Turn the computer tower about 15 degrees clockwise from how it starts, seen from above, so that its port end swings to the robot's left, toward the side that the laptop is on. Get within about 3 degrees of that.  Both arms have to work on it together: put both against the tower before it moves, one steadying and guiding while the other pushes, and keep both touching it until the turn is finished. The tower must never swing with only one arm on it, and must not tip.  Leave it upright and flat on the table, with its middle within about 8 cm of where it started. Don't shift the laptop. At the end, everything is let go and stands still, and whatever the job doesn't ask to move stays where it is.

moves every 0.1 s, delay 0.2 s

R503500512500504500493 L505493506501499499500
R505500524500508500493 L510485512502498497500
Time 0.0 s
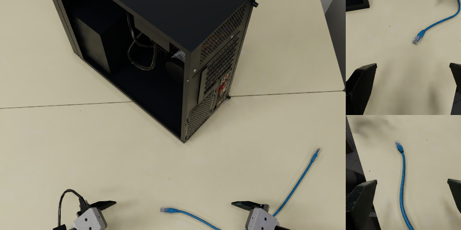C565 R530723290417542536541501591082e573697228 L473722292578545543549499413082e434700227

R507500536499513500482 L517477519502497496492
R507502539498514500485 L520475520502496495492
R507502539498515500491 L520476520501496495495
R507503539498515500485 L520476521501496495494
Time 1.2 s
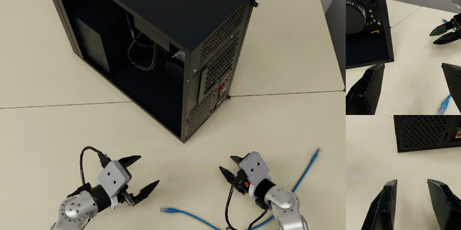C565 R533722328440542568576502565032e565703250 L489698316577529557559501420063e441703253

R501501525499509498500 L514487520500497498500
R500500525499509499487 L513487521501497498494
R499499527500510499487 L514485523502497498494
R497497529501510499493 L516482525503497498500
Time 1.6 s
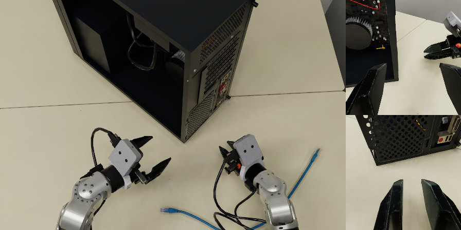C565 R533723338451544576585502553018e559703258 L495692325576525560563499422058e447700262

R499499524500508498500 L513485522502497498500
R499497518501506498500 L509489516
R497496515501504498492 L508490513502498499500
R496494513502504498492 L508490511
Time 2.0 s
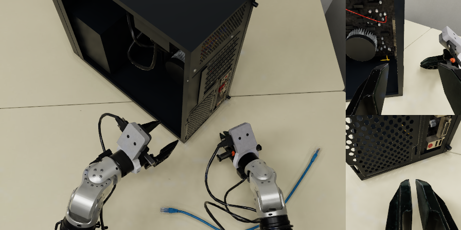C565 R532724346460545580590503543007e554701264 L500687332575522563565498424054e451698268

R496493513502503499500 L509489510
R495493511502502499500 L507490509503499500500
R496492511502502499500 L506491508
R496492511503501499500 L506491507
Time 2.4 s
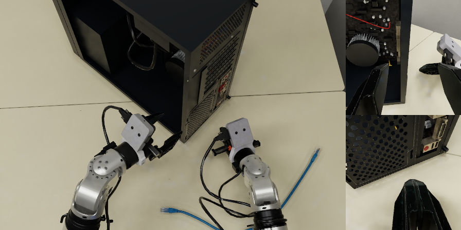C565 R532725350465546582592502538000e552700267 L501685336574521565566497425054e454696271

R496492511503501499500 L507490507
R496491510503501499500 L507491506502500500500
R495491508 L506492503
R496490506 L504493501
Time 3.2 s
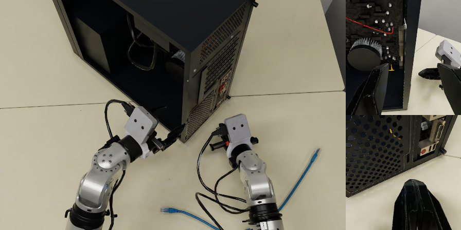C565 R532725353468546583594502534000e549699269 L503684339573520566567497426054e456694273

R496492503 L502497500
R497495502
R498497501
hold
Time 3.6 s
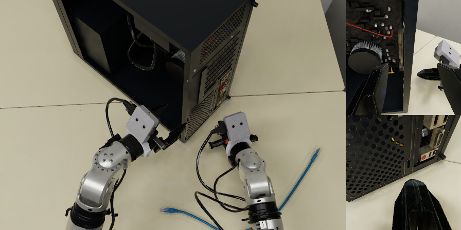C565 R531723354468544584594501535000e549699269 L504682339573519566567499426054e456693273

hold
hold
R495499503 L509501509500500500492
R491498506 L517501517500500500492
R492499506 L516503517500500500492
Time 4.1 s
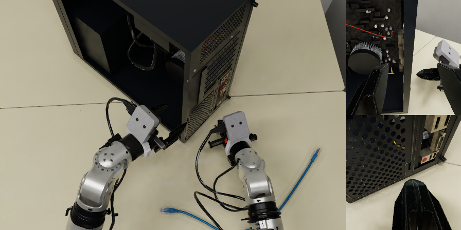C565 R531723354468544584594501535000e549698270 L504682339573519566567499426052e457693274

R495501505 L512505515500499500486
R495500505 L511504513500499500487
R495500505 L512501512500500500494
R496500504 L509502511
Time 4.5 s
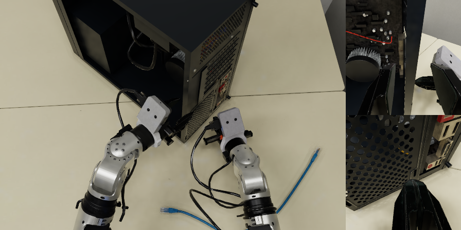C565 R528722356468544584594501535000e547697272 L510683345573519566567499426036e461690277

R498501502 L506502508
R496500502 L506502506500500500494
R495499503 L506500505500500500494
R494499504 L507500505
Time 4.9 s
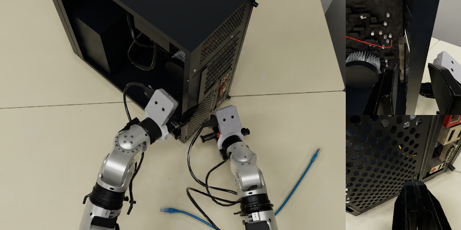C565 R526721357468544584594501535000e545696273 L513683348573519566567499426032e464688278

R497500503 L504500503
R497500503 L502500501501500500492
R496499504 L501499500501500500492
R496499503 L501499500501500500486
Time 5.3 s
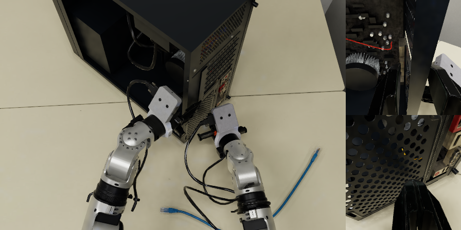C565 R524721358468544584594501535000e544695274 L514683350572519566568499426026e466686279

R498501501 L501499500501500500487
L501499500500500500490
L500499500500500500491
L500499500500500500495
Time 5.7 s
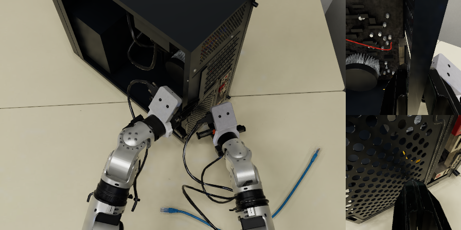C565 R524721359469544584594501535000e543694275 L514683350573519566568499426014e466686279

L501499500500500500495
R494498501 L497493497500501500495
R490495501 L493486495
R482493499 L488483492500502500490
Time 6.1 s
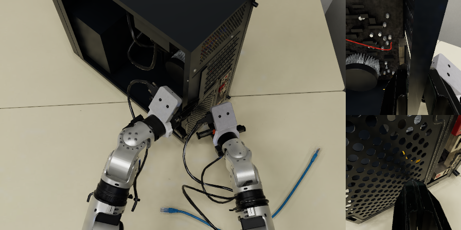C565 R524721359469544584594500534000e543694275 L514683350573519566568499426014e466686279

R474490497 L485479491501504498490
R466489492502498501500 L476479488502507496490
R457487486503496502500 L469479486503509496490
R458485485504495504500 L470480487504508495490
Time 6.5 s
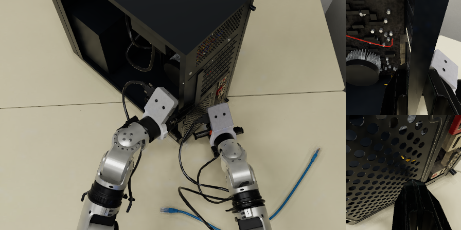C565 R523722358474548584595498530000e542695274 L511683347573524564566499425014e463686279

R454482484504494504500 L468480489505507495490
R453481483505494504500 L466479490505507495490
R456480483505494505500 L468479492505507495490
R457480485505492505500 L469480494505506495490
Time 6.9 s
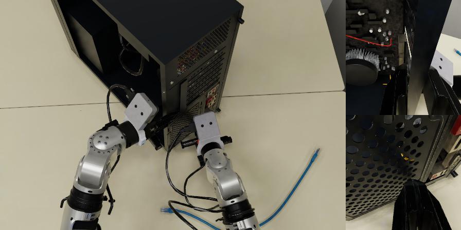C565 R515722352476549584596497529000e539700271 L502683342580525555558497418014e455687277

R463481488505492504500 L474480497505505495490
R465484489504492504500 L474480497505504495490
R469485491504493504500 L478481500505503495490
R473487492503494504500 L482481501505502495490
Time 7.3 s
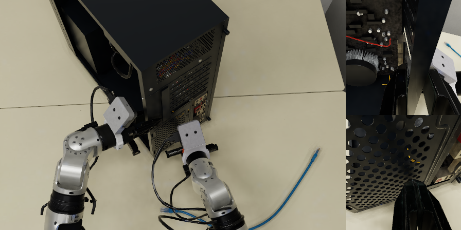C565 R506720346473548583595497532000e535703268 L494683339584524548550497413014e449685275

R479488494503495504500 L487481503505500495490
R481488495503495504500 L488482504505499496490
R482489495503495504500 L489482504505499496490
R482491495503495503500 L487482504505499497490
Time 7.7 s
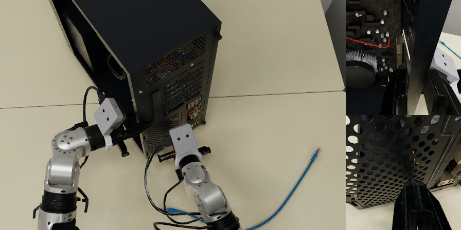C565 R502719344470548583594498535000e534703267 L490683337587523543546496411014e447684274

R482492495502495503500 L487482504505498497490
R483493496502495503500 L487483504505498497490
R484493496502495503500 L488483505505498497490
R485493496502495503500 L489483505505498497490
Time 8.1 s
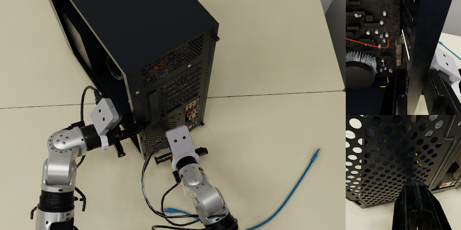C565 R499718343469547583593498536000e533704267 L489683337588522542543496410015e447684274

R487492496502496503500 L492483506505497497490
R489493496501496503500 L495483507505496497490
R490493496501497503500 L496484508505496497490
R500500500500500500500 L500500500500500500490
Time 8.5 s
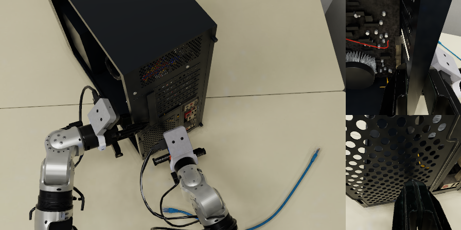C565 R498717342467546582592498538000e533704266 L488683336589522540542495409015e447684274

R500500500
L499498500
L499496501
R497499500 L499496501
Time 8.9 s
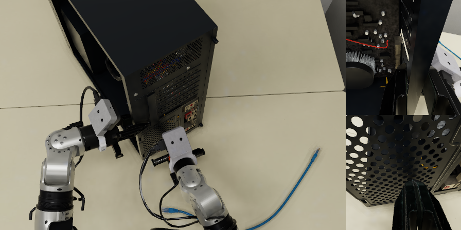C565 R497717341467546582592498539000e533704266 L488683336589523539541496409015e447684274

R497499500 L499496501
R498499500 L499496501
R498499499 L499496501
R498499500 L499496501
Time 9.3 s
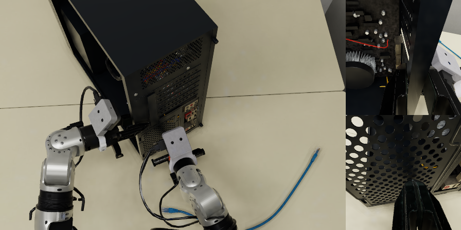C565 R497717341467546582592498539000e533704266 L488683336589523540542496409015e446684274

R498499500 L499496501
R498499500 L499496501
R498499500 L499496501
R503499492 L499496501500499499537
R509499485 L499496501500499499537
R518500478500497501520 L498496499500499498540
R524501477499496500520 L496498498500497498523
R529500479499493501540 L485496494500494498523
R528499483499492501528 L477495492500493499516
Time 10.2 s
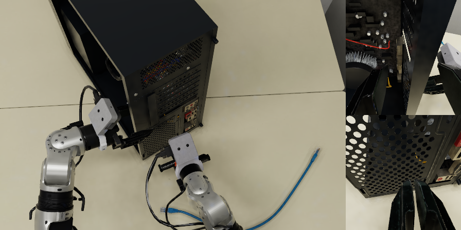C565 R502717337466545582592497539010e537706263 L488682337588523541543496410058e446684274

R522500488499494501515 L479494492500495500508
R517501492499494502527 L483493492500495499505
R516503494498495502526 L484495491500495499500
R520503496499496501516 L483495491500495499500
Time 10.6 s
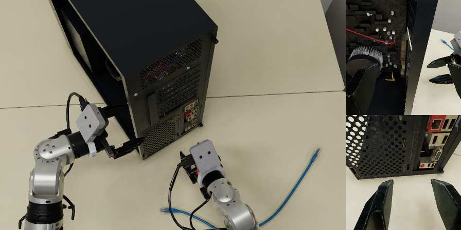C565 R511716333459545580588497547048e547707259 L482681334585522547549496413078e442686270

R515502496499497501500 L486495492500496500500
R512502497 L490497495500497500500
R510502498499498501512 L492498495
R510503498499498501512 L493498495500497499500
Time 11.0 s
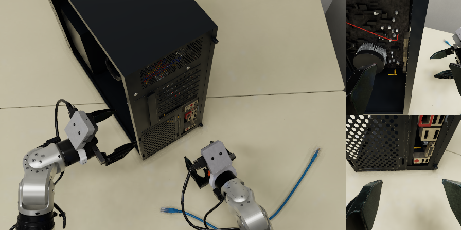C565 R516716332455545577586497551069e552706258 L477680331583522552554497416081e439687267

R512503498499499501507 L492497494499497499500
R512504498498499501500 L493497493499497499500
R512504499 L493497494499497500500
R510504499 L494499495
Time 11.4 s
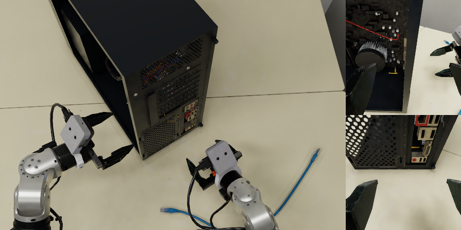C565 R518716331453545576584497554080e555706257 L476679329582522553555497417081e437687265

R507504499 L495499498
R506504498 L496501500
R506504499 L496502500
R506504499 L496502500
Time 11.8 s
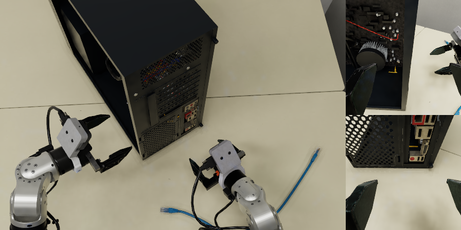C565 R520716332452545575583498555080e556705257 L475678327581522555557497418081e436687264

R505503499 L497502500
R504503499 L498501501
R502502499
R502501499
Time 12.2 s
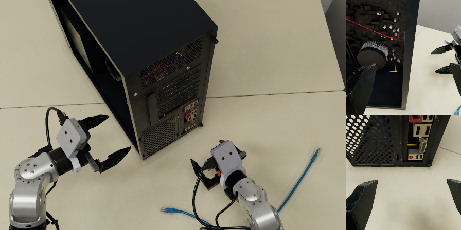C565 R521716331452545575584498554080e556705257 L474678327581522555557496418081e436687263

R501501500
hold
hold
hold
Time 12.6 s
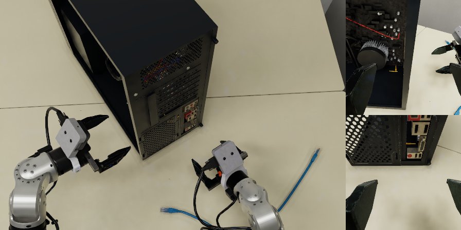C565 R521717331452545575584499554080e557705257 L474678328580522555557496418081e436687263

hold
hold
hold
hold
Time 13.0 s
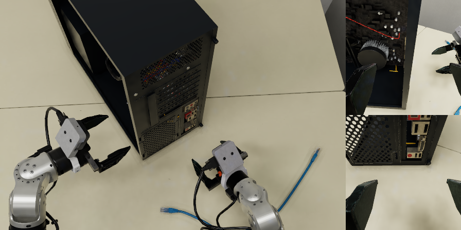C565 R521717331452546575584499554080e557705257 L474678328580522555557496418081e436687263

hold
hold
hold
hold
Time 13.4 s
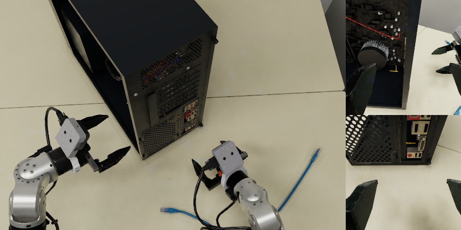C565 R521717331452546575584499554080e557705257 L474678328580522555557496418081e436687263

hold
hold
hold
hold
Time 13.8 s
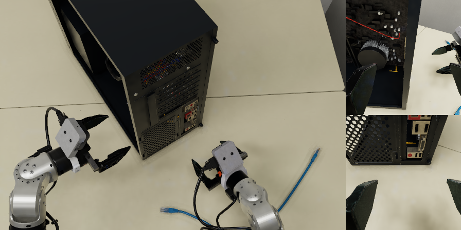C565 R521717331452546575584499554080e557705257 L474678328580522555557496418081e436687263

done
